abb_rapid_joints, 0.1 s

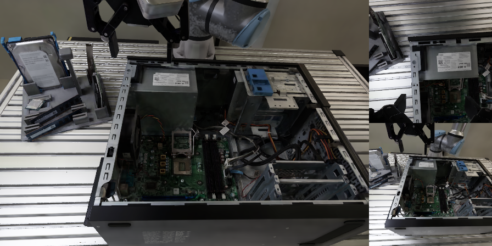R joints 51 -102 112 -98 -91 -32, 383 -145 247, -5 1 -100, 12 99 0, 87. Camera 719 -109 469, -64 9 -76, 6 100 7
MoveAbsJ [50.6,-102.2,112.3,-98.1,-90.7,-31.8], vmax, fine, tool0;
g_MoveTo 87.2;

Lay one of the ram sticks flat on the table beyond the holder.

MoveAbsJ [42.9,-101.2,112.3,-99.4,-90.6,-34.8], vmax, fine, tool0;
